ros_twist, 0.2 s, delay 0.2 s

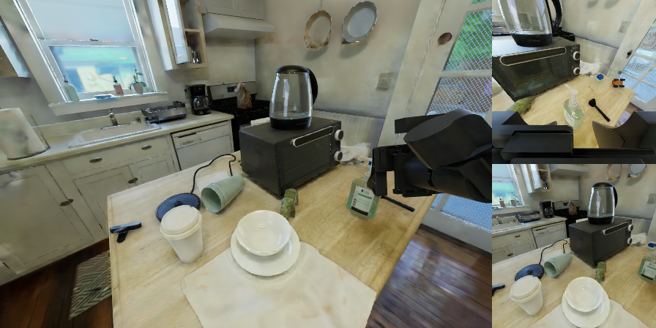R 376 4 141, 66 -65 -38, -68 -73 6, 74. Camera 308 472 398, 71 -54 -46, -63 -77 -7

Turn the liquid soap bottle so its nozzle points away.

twist: {linear: {x: 0.003, y: 0.000, z: 0.006}, angular: {x: -0.02, y: 0.01, z: 0.00}}
gripper: {position: 0.074}
